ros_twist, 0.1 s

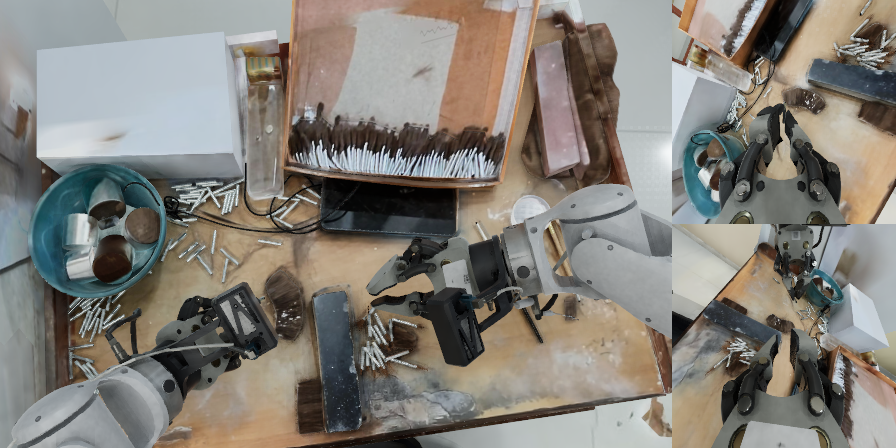R 316 -20 113, -9 94 -33, 88 23 42, 16. L 321 130 77, 54 -55 -64, -84 -41 -36, 1. Camera 221 35 837, 24 -2 -97, -10 -99 0

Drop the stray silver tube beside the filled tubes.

right_twist: {linear: {x: 0.008, y: 0.044, z: 0.014}, angular: {x: 0.08, y: -0.02, z: 0.06}}
right_gripper: {position: 0.016}
left_twist: {linear: {x: -0.019, y: -0.020, z: 0.007}, angular: {x: -0.05, y: -0.10, z: -0.06}}
left_gripper: {position: 0.000}
